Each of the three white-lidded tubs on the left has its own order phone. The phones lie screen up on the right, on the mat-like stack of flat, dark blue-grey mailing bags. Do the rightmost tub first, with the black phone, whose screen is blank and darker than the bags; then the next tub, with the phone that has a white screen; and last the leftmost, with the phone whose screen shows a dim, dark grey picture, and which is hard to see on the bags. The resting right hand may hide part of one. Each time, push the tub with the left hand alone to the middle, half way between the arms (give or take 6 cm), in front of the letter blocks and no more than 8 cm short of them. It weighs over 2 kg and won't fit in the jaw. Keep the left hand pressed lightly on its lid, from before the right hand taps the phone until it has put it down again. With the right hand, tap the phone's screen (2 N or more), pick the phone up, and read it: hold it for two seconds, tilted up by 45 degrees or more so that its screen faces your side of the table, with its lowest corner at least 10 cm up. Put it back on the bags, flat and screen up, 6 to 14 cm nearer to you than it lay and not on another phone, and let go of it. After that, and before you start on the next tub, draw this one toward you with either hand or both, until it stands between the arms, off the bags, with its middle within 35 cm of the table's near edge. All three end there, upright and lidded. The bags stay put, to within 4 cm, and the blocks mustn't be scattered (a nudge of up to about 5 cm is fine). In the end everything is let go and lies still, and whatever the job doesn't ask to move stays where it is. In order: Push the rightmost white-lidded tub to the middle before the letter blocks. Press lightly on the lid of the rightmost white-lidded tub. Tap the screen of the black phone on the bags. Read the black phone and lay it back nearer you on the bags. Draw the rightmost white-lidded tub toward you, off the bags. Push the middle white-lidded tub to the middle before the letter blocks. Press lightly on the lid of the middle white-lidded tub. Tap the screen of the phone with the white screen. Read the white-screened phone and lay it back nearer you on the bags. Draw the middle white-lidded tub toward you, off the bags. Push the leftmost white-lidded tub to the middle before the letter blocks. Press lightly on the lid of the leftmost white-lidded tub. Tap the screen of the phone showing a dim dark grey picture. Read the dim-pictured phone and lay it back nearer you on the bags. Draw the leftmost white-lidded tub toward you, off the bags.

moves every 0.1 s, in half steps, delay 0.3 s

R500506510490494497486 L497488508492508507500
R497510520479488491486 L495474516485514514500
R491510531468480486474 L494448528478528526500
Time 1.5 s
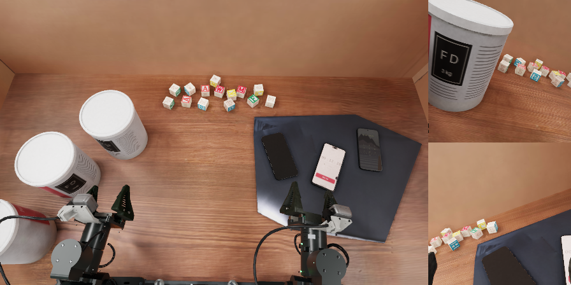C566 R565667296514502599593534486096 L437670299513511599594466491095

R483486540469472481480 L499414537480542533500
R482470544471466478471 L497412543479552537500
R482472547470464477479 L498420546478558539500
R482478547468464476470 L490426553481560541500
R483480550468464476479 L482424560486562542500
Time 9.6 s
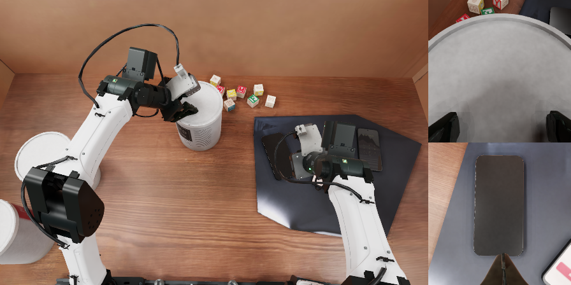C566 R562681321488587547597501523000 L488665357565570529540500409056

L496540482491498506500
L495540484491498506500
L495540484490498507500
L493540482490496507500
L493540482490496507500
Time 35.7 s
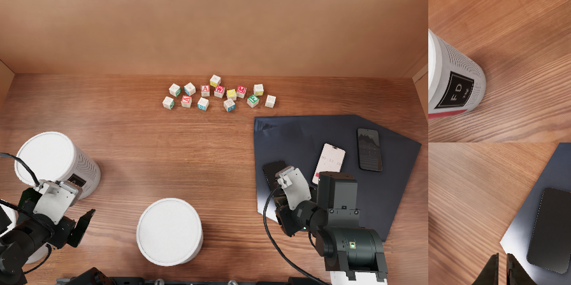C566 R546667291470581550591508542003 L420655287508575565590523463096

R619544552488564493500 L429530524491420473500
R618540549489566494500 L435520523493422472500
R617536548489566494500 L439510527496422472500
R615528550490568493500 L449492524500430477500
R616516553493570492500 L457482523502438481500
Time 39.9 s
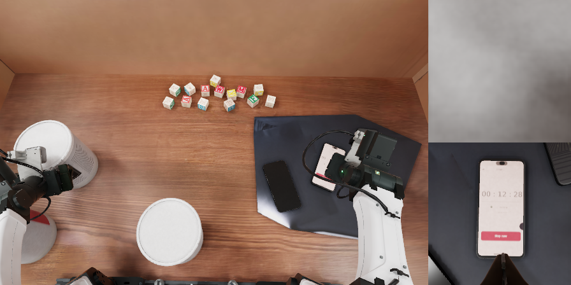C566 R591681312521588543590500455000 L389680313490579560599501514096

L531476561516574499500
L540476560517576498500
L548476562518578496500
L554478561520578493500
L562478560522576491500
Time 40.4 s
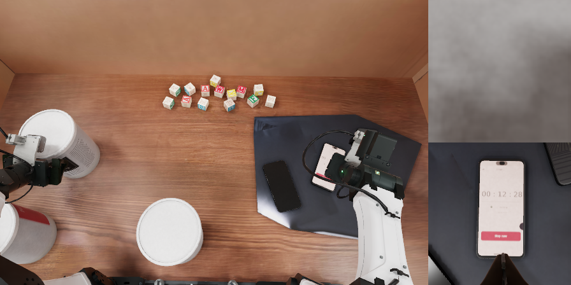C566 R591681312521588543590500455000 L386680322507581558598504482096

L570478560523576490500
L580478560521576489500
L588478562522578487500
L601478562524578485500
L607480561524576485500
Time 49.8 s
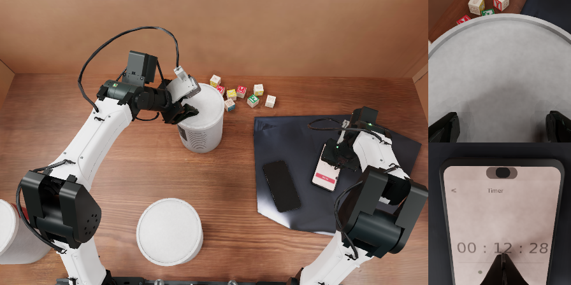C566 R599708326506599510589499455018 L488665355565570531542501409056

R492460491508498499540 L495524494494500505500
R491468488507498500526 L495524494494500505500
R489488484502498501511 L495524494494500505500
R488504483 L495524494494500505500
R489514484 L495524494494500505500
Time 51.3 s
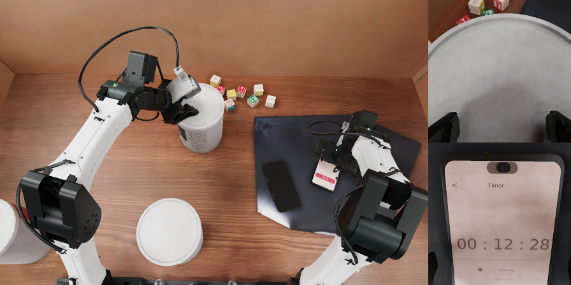C566 R598710325508599514589499455095 L488665355565570531542501409056

R487524480494500505488 L495524494494500505500
R489524479494500505488 L495524494494500505500
R489524479494498505488 L495524494494500505500
R489500479495498504490 L495524494494500505500
R489478479 L495524494494500505500
R489452479510492500490 L495524494494500505500
R489424479525486497490 L495524494494500505500
R490404483539482492490 L495524494494500505500
R497390498548480489490 L495524494494500505500
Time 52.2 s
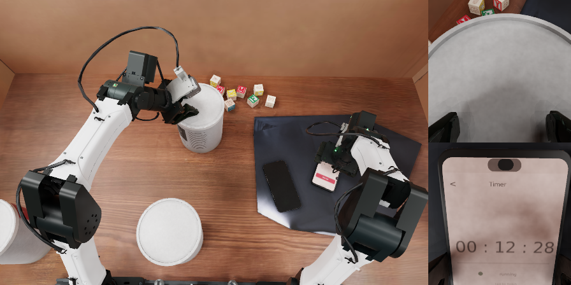C566 R597710324507599513589500455075 L488665355565570531542501409056

R495394496548478489490 L495524494494500505500
R492406491547476491490 L495524494494500505500
R488410489547474491490 L495524494494500505500
R486408492547474491490 L495524494494500505500
R483406492547474491490 L495524494494500505500
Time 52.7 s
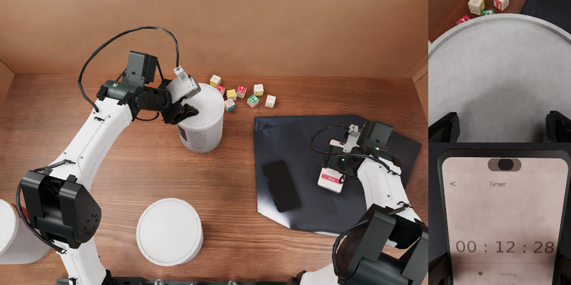C566 R598695322511591540593505464075 L488665355565570531542501409056

R482406494548472489490 L495524494494500505500
R480408493548472489490 L495524494494500505500
R479408491548472489490 L495524494494500505500
R477408490548472489490 L495524494494500505500
R476406492548470489490 L495524494494500505500
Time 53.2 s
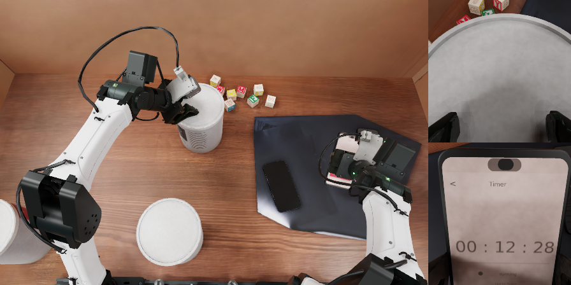C566 R598681320511574566597506477075 L488665355565570531542501409056

R474408491548470489490 L495524494495500504500
R472408491548470489490 L495524494494500505500
R472434491533476493490 L495524494494500505500
R470458493520482497490 L495524496494500505500
R474474495511486498490 L495524496494500505500
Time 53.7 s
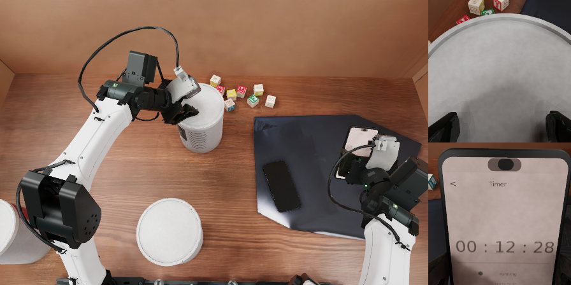C566 R599666320507550587599503490075 L488665355565570530542501409056

R481478495508490499490 L495524496495500504500
R485476496508492496490 L495524496495500504500
R488476496508494496490 L495524496494500505500
R491480496508496496490 L495524496494500505500
R494488498 L495524496495500504500
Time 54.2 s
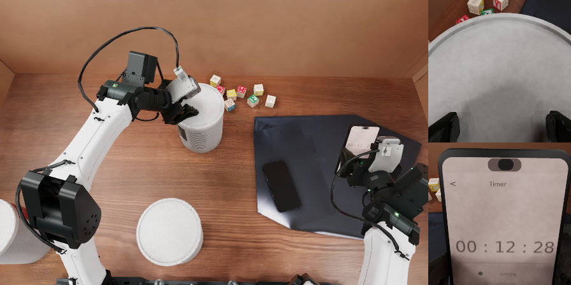C566 R596663319502545589600504496075 L488665355565570530542501409056

R497496498 L495524496495500504500
L495524496494500505500
L495524496494500505500
L495524496495500504500
L495524496495500504500
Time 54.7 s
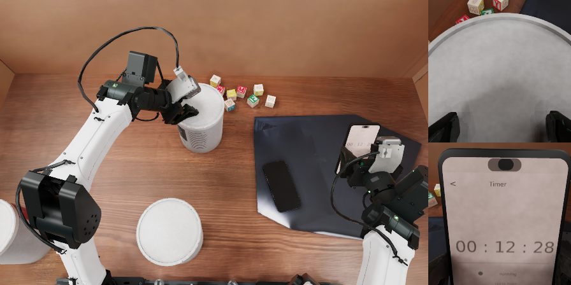C566 R595660319500541591600502499075 L488665355565570530542501409056

L495524496494500505500
L495524496494500505500
L495524496495500504500
L495524496495500504500
L495524496494500505500
L495524496494500505500
L495524496495500504500
L495524496495500504500
L495524496494500505500
L495524496494500505500
L495524496495500504500
L495524496495500504500
L495524496494500505500
L495524496494500505500
L495524496495500504500
L495524496495500504500
L495524496494500505500
R500522493489506504490 L495524496494500505500
R501542486481512508490 L495524496495500504500
R501560478472518514490 L495524496495500504500
R502568474469522514490 L495524496494500505500
R501568476465524513490 L495524496494500505500
R498570476462524514490 L495524496495500504500
R501570476462524511490 L495524496495500504500
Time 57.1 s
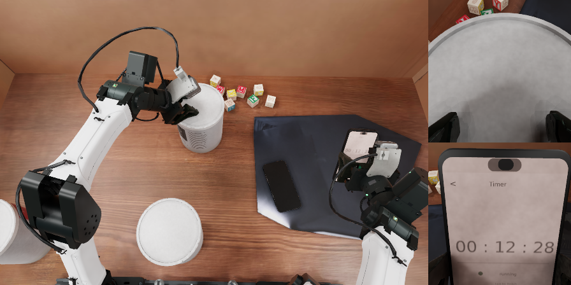C566 R596668315505552585599507490075 L488665355565570530542501409056

R504570478460524510490 L495524496494500505500
R507576478457522510490 L495524496494500505500
R509574479457522510490 L495524496495500504500
R510564483460520507490 L495524496495500504500
R511556486461518505490 L495524496494500505500
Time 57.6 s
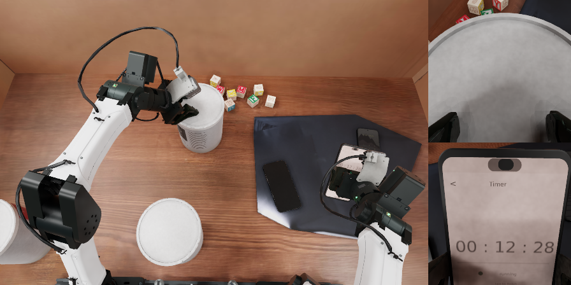C566 R594682308509574567596511475075 L488665355565570530542501409056

R511554488462514504490 L495524496494500505500
R511556486462514504490 L495524496495500504500
R510564487459512504490 L495524496495500504500
R510570487458510506490 L495524496494500505500
R509568494461506505490 L495524496494500505500
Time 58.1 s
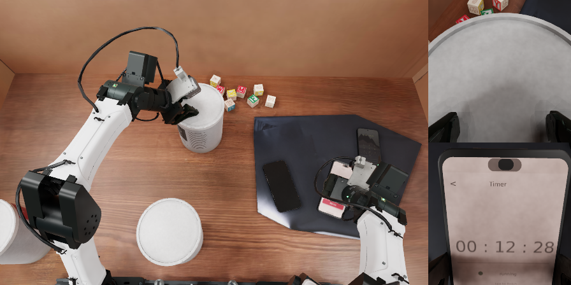C566 R594696301509590543593508463075 L488665355565570530542501409056

R508562499464504505490 L495524496495500504500
R506546505473502502490 L495524496495500504500
R505532506477502500490 L495524496494500505500
R504522505483500500490 L495524496494500505500
R504522505486500499490 L495524496495500504500
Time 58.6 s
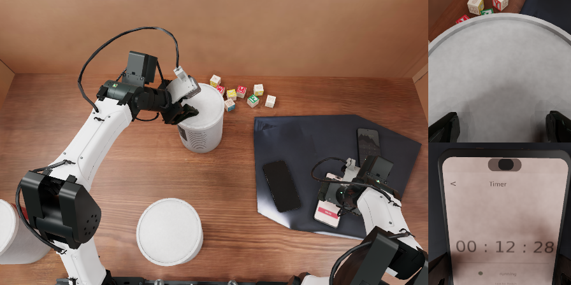C566 R594709298504598520591504459075 L488665355565570530542501409056

R502518504490500500520 L495524496495500504500
R500516503490500500520 L495524496494500505500
R500516503492500501513 L495524496494500505500
R499514504493498500500 L495524496495500504500
R499514504493498500500 L495524496495500504500
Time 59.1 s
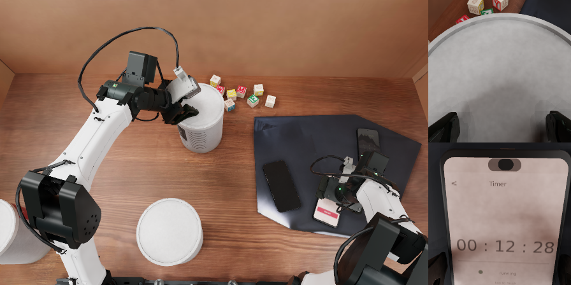C566 R594711298504599515591502458094 L488665355565570530542501409056

R497512500493498500500 L495524496494500505500
R500494500500500497500 L495524496494500505500
R500480497505500496500 L495524496495500504500
R498454499513502492500 L495524496495500504500
R498428499522500487500 L495524496494500505500
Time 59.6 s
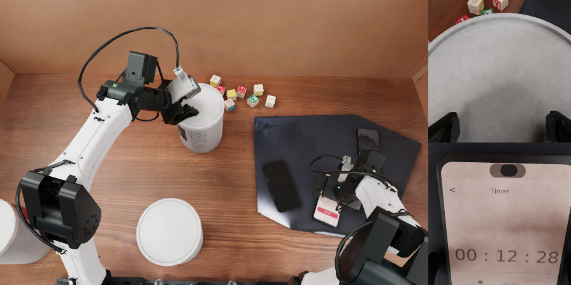C566 R595712299505599513591501459094 L488665355565570530542501409056

R498412496528500483500 L495524496494500505500
R494416491526500485500 L495524496495500504500
R492450487514500491500 L495524496495500504500
R490482483505500496500 L495524496494500505500
R489504482 L495524496494500505500
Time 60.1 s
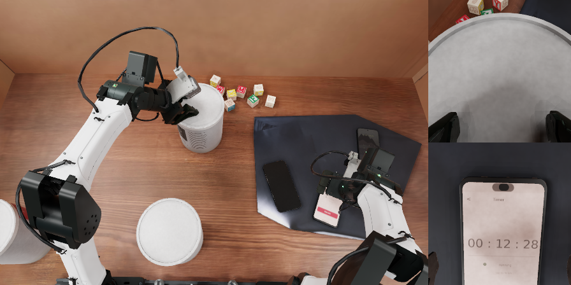C566 R596699302514595528591499459094 L488665355565570530542501409056

R489508482 L495524496495500504500
R490504483 L495524496495500504500
R490504483 L495524496494500505500
R494500488 L495524496494500505500
R496498495 L495524496495500504500
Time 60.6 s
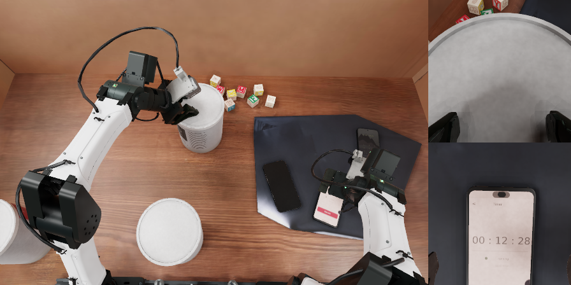C566 R596696301515594530591498459094 L488665355565570530542501409056

L495524496495500504500
L495524496494500505500
L495524496494500505500
L495524496495500504500
L495524496495500504500
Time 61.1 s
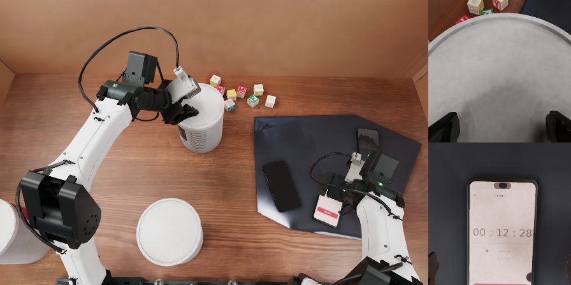C566 R595696300515594530591498459094 L488665355565570530542501409056

R496482505504488501500 L495524496494500505500
R493464512507474500500 L495524496494500505500
R479440531514454501500 L495524496495500504500
R469420554523438500500 L495524496495500504500
R452408577530428500500 L495524496494500505500
R433410585533424500500 L495524496494500505500
R409418594532420501500 L495524496495500504500
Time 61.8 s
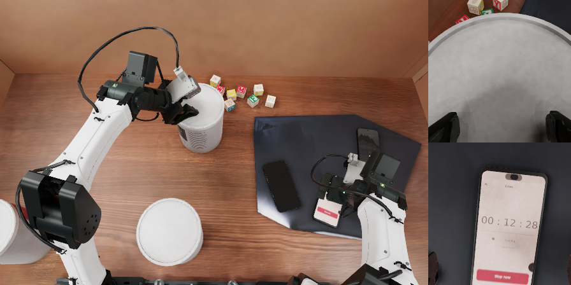C566 R592692300509594532596500473094 L488665355565570530542500409056

R395422596530420503500 L495524496495500504500
R384430600529422505500 L495524496494500505500
R375442601526424505500 L495524496494500505500
R368460601522424507500 L490504497496500502509
R364468600521426506500 L487484498499500502509
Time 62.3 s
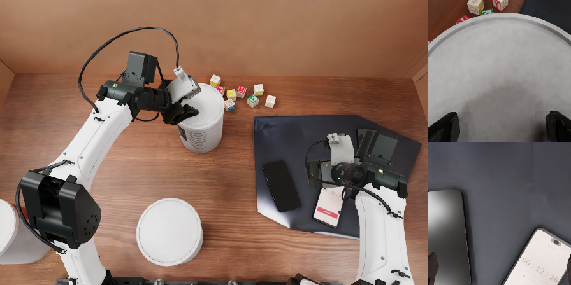C566 R575676316490587548598500520094 L488665355565570530542500409056

R364474600524426505500 L466472502508510503519
R364478600525426507500 L448458506516520505514
R366486594525426507500 L428460516529532505515
R367492590525426507500 L419464527542542504509
R373502582526424505500 L431488525545550504512
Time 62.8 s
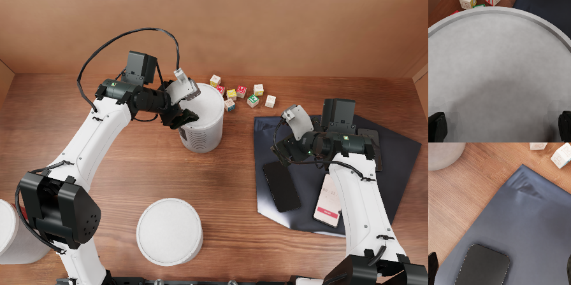C566 R548671335466581547578496563094 L486665351564573524537498407077

R379508574528424506500 L445508523548556503509
R393520562527424508500 L471534521538544499505
R403530549527422508500 L491552518531532496500
R423534532522430507500 L507558510519520495500
R437534520521436509500 L509558504509512494500
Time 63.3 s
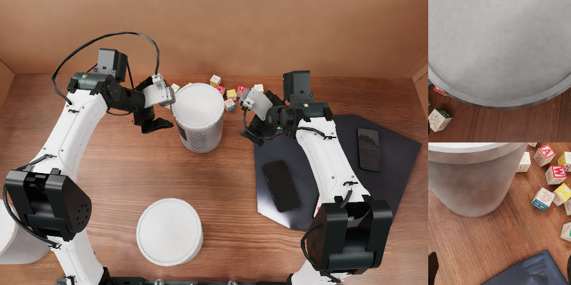C566 R524673351445575537543487589094 L470668353565573521513516402094

R459518514518456509500 L507530508506508492500
R473506512514472508500 L507508508503506492500
R482500511510482507500 L507494510506504492500
R484500511506488509500 L507488510506504492500
R486504509501490508500 L507488510506502492500
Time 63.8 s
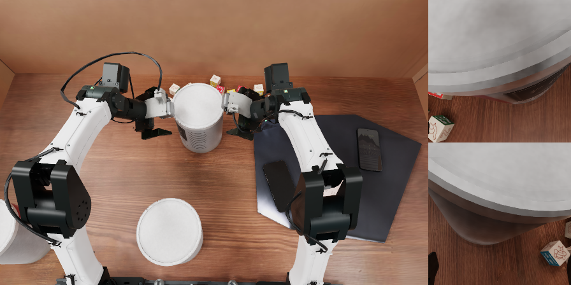C566 R515679354435572525513479597094 L470679353566572520506521402095

R487508508501492508500 L506488509506502492500
R490508507501494506500 L506490509505502494500
R492504504 L502494504
R496498505 L501496506
R498496503 L499496504
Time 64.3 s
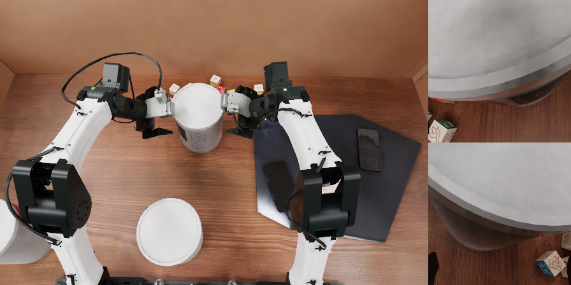C566 R514679354432570523509477597094 L471678354568571521506523403095

R499496504 L498498506
L496496505
L496498505
L496496505
L498496503
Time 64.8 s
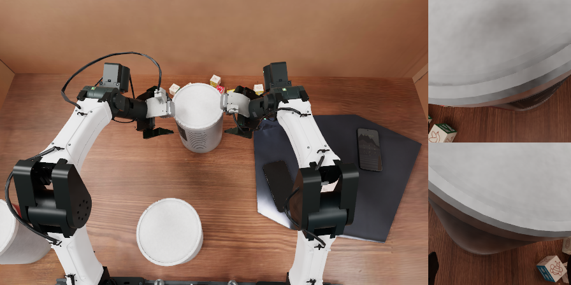C566 R513678355431569523509477597094 L471678354569570520505523403095

L499496504
L500496503
L500496503
L500496503
L500496503
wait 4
R480520503497500500500 L516518502497500500500
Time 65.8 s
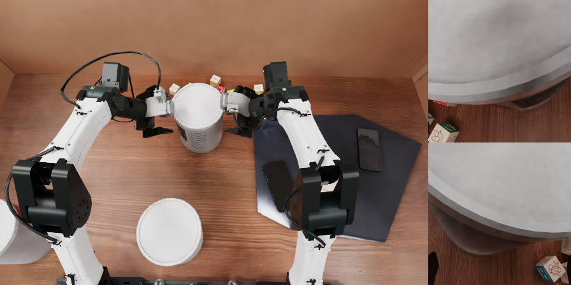C566 R513678355431569523508477597094 L471678354569569521506524403095

R461540508496500499500 L532536504496502499500
R451536495489498502500 L546532492491506496500
R455522481485498504500 L558518476486508492500
R459496474488494509500 L564494466487512488500
R447488464489488512500 L565480461488514483500
R452484461490490513500 L559476462489516484500
R457480457492490511500 L557474461494518485500
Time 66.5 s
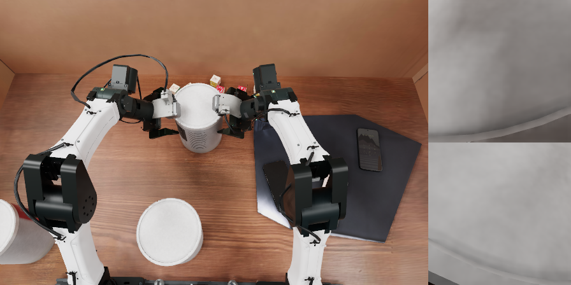C566 R508683356431569522508478597094 L475682355570569519504522403095

R464480442490494510500 L559472452494522485500
R470478430490496510500 L562470442494524485500
R481476410487502508500 L567468428492530487500
R489474399487506508500 L570468418491534488500
R496472389485510506500 L571466406491536488500
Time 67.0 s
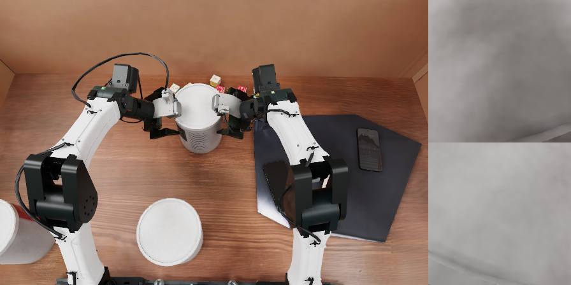C566 R508683355431569522511479597094 L476682354570570516505518402095

R502470388485514506500 L572464402493538490500
R500468404490512507500 L568462411496534489500
R503472407490512507500 L565462408496536489500
R509474406491514506500 L564462406497536490500
R513476397491516506500 L565460398494538491500
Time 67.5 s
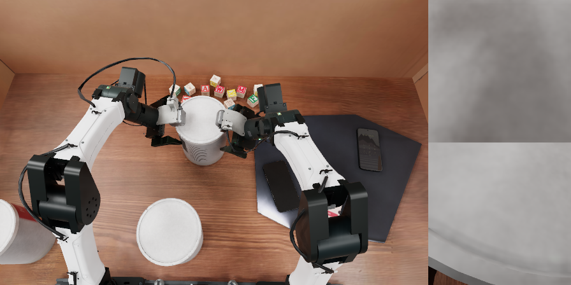C566 R512682338435572524521487597095 L480682344570571502493510401096

R509476419492514507500 L559460412497532490500
R508478420492516507500 L559460409497532490500
R510478414494516508500 L560460405496532489500
R515478401492520507500 L562458392493536490500
R510480424495514506500 L557460405494532488500
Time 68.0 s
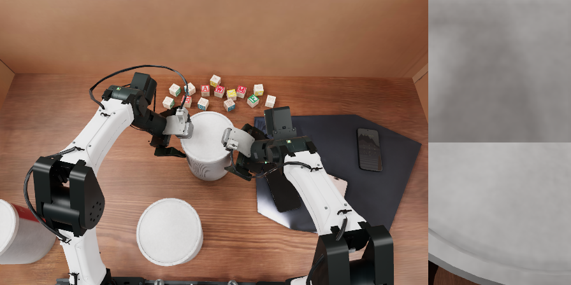C566 R516681324439574528532492594095 L485681334568573490479505402096

R508482426494516508500 L557460405494530488500
R512486418492518507500 L557462398493532490500
R517488402491522508500 L561460386490534490500
R511490423492516507500 L553462400491530488500
R511494426492516507500 L552464399491530488500
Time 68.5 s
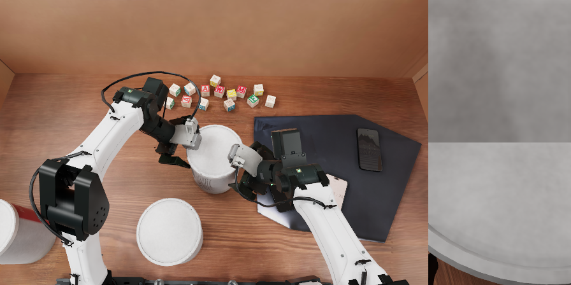C566 R520679309442574533544495590095 L490680324564574478467501406096

R510496420492518507500 L551464396490530490500
R511500423492516507500 L549466399490528490500
R512502428492516507500 L549466399489526492500
R510506434492514507500 L545466404489524492500
R506506439491512506500 L541466410490522490500
